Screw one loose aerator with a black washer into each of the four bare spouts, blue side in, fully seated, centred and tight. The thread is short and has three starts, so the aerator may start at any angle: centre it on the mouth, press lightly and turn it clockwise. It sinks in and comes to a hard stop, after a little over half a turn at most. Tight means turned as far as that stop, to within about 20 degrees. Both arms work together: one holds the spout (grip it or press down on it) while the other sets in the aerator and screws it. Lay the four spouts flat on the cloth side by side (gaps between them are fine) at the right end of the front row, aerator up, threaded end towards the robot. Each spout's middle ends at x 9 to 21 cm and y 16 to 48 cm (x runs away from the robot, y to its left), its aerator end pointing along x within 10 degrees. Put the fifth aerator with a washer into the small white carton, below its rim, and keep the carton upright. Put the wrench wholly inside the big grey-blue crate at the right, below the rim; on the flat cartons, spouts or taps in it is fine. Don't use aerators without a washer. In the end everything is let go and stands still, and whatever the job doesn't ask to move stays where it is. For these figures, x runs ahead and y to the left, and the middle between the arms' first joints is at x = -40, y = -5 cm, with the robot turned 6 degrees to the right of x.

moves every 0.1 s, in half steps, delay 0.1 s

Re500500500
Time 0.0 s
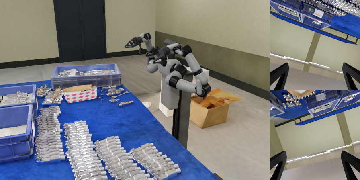C520 R479589762413536467522470407089e541638828 L522590643413536467545533417089e612638633

R496500500498500499500e497500501
R491500500497500496500e494498499
R485502499494500494500e489498499
R479500500492500493500e487498499
R475500500492500493500e485496499
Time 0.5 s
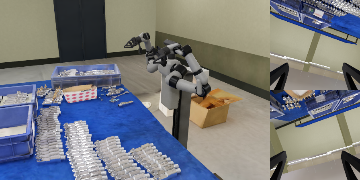C520 R477590762414538466522467408089e539638828 L522590643413536467545533417089e612638633

R473498499493500492500e482494499
R471498495491498491500e479492497
R469498494490498490500e477492496
R464498494489500487500e477490496
R463498493489500487500e474490497
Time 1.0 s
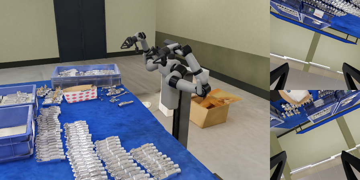C520 R469591761418544462519459411089e534636827 L522590643413536467545533417089e612638633

R462498490489500487500e472488496
R462498486490498485500e471486495
R463502484488498484500e469486494
R462502482489500483500e470484493
R465502476491498484500e470482493
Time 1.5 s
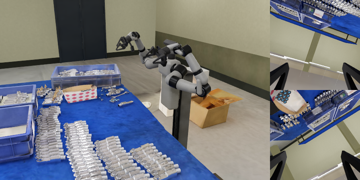C520 R459593757427552456513448416089e527632826 L522590643413536467545533417089e612638633

R468506471494498483500e470478493
R470506467492498482500e471478491
R472508464494496481500e471476491
R477510462494496481500e472474489
R481510460496498482500e475472488
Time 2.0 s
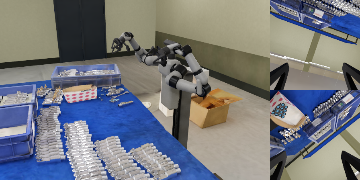C520 R450597749440563451504441419089e519627824 L522590643413536467545533417089e612638633

R485514457497498480500e475470488
R489518453500498479500e475468487
R496518452502496480500e478466486
R501520453503496481500e481466485
R504522455505498482500e483466486
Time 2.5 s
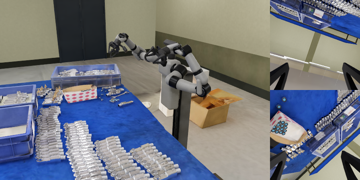C520 R447605737455574450494442419089e514619821 L522590643413536467545533417089e612638633

R508526456508500482500e485466485
R516530459510498482500e488464484
R519532460510498482500e492464486
R522534464511500483500e494464485
R525536468513500484500e496466486
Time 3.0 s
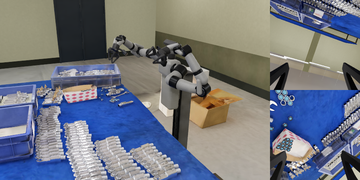C520 R451616727472585456484451414089e511611817 L522590643413536467545533417089e612638633

R529536472514500487500e501466487
R530540478514502487500e502466488
R534542484516502488500e504468489
R535542487516500488500e506470489
R537540491516500491500e506470489
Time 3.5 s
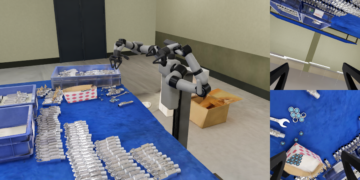C520 R459629722485594469477466409089e511603814 L522590643413536467545533417089e612638633

R534540496516502491500e508472490
R533540502516504493500e509474491
R534538505516502493500e511476492
R532536508516502495500e511476492
R528534511516504495500e511478492
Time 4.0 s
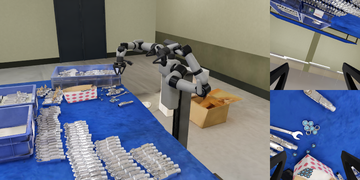C520 R468641723494598483472483406089e513596812 L522590643413536467545533417089e612638633

R525530512514504496500e510482494
R525528512512502495500e509484496
R522526514511502497500e509486496
R518522512510502499500e509488496
R515516510509502500500e506490497
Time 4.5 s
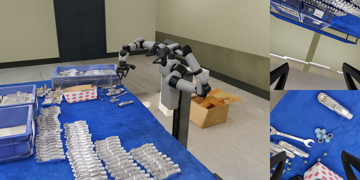C520 R474649727500600495468495405089e516592811 L522590643413536467545533417089e612638633

R514512508507500499500e506492497
R511510504e504494497
R508506502503500499500e501496498
R503502499e499498497
hold
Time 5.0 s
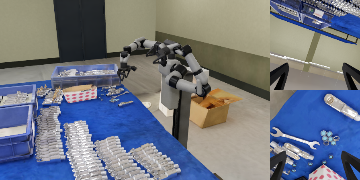C520 R476652729501600500467500406089e517591811 L522590643413536467545533417089e612638633

R504502497
R504502497
R504502497
hold
hold
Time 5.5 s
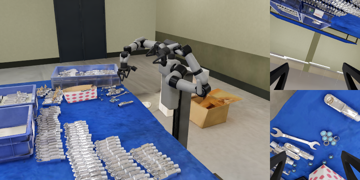C520 R476652729501600500467500406089e516591810 L522590643413536467545533417089e612638633

hold
R501508489500490500462
R502514480500480500462
R504524463500462500477
R499532456500454500500
R503538445499444497500e449526451
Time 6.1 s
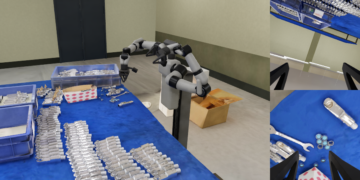C520 R477655724500600500485500401049e512594807 L522590643413536467545533417089e612638633

R503540440498440499500e448526442
R503540436500438500500
R508538431498438499500
R506542435498438499500
R505542437498438499500e461530417
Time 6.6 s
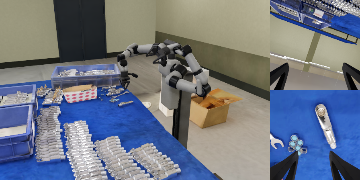C520 R478666709500600500538501408050e499603793 L522590643413536467545533417089e612638633

R504548447501452498500e471522425
R505550457500462500500
R506548473498478499500
R504550493499494497500
R500524500e499504497
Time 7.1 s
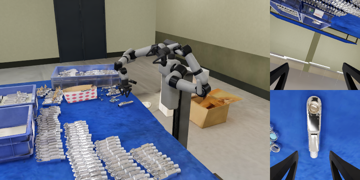C520 R479678699499600501567501426050e492611779 L522590643413536467545533417089e612638633

R498506499e501492498
R496498500
R496498498
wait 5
R498518499
R496536498
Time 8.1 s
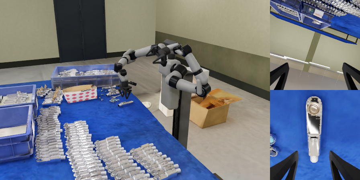C520 R478681699499600501567501425050e492612778 L522590643413536467545533417089e612638633

R501546498
R503548499
R504542497
R503536499
R503522499
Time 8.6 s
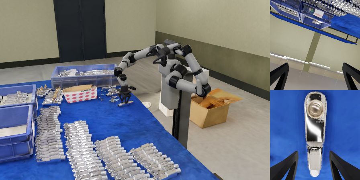C520 R478691699499600501567501426050e492618778 L522590643413536467545533417089e612638633

R503512499
R503504499498502499460
R501502498498502499460
R501502498500500500464
R500500500500500500473
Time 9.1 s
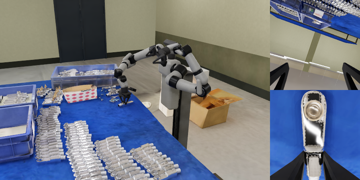C520 R478693699500600500567501425028e491620778 L522590643413536467545533417089e612638633

R502500501500500500473
R502500501500500500473
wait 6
R500482500
R500462500
R499438497500514500490
R498422495500526500490
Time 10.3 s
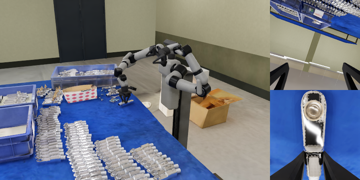C520 R479689699501600500565500424028e492618778 L522590643413536467545533417089e612638633

R500442496502544501490
R501470498502558501490
R504488500502562501490
R503492499502562501490e514464512
R503488495502562501490e512462502
